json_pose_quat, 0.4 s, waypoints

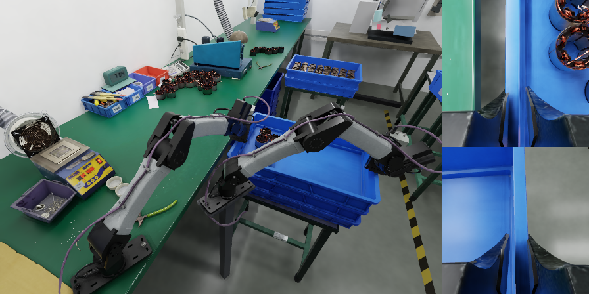R -257 -715 200, 42 -78 -47, -90 -44 -9, 19. L 174 -430 194, 37 -69 -62, -89 -46 -2, 17. Camera -377 124 815, 59 -47 -65, -62 -79 0
{"right": {"position": [-0.257, -0.715, 0.200], "rotation": [0.241, 0.714, -0.473, 0.456], "gripper": 0.019}, "left": {"position": [0.174, -0.430, 0.194], "rotation": [0.220, 0.767, -0.473, 0.374], "gripper": 0.017}}

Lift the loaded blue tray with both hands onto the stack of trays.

{"right": {"position": [-0.251, -0.701, 0.175], "rotation": [0.212, 0.731, -0.495, 0.420], "gripper": 0.000}, "left": {"position": [0.161, -0.425, 0.161], "rotation": [0.234, 0.768, -0.493, 0.334], "gripper": 0.000}}
